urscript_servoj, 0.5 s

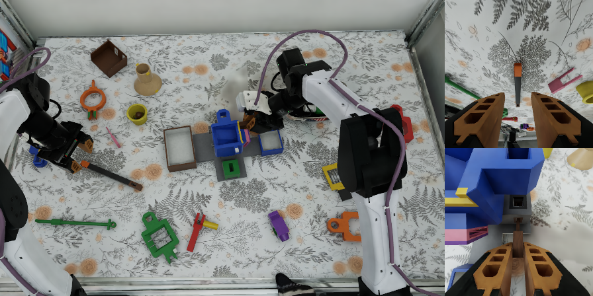R joints 15 140 112 -55 -44 -82, 446 -69 30, -10 69 -72, 99 15 1, 12. L joints 12 115 87 -71 12 -53, 341 342 62, -10 -25 -96, 92 -40 1, 36. Camera 5 -2 845, 42 0 -91, -1 -100 -1
servoj([0.2569, 2.4473, 1.9507, -0.9554, -0.7593, -1.4327]) # right
rq_move(221) # right
servoj([0.2040, 2.0134, 1.5226, -1.2377, 0.2019, -0.9171]) # left
rq_move(156) # left

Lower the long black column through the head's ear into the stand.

servoj([0.2410, 2.4494, 1.9481, -0.9663, -0.7607, -1.4496]) # right
rq_move(255) # right
